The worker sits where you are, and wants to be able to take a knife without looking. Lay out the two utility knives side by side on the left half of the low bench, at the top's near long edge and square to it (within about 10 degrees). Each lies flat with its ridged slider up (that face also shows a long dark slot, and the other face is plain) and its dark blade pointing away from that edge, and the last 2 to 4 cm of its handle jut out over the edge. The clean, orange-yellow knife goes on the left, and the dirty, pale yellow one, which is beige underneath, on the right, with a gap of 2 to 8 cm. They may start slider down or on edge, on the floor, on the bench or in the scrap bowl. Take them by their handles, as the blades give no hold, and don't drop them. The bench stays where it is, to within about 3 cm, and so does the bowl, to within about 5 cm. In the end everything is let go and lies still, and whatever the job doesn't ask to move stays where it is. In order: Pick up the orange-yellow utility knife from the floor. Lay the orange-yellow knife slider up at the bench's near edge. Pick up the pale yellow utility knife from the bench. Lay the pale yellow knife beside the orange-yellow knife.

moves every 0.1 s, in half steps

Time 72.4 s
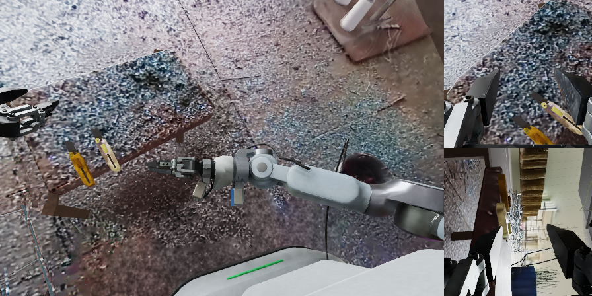C568 R470647288400498501502400500046e626615257 L431604308515568572596509472053e421495184

hold
hold
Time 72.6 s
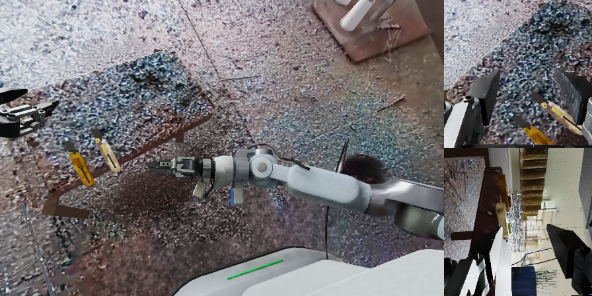C568 R470647288400498501502400500046e626615257 L431604308515568572596509472053e421495184

done
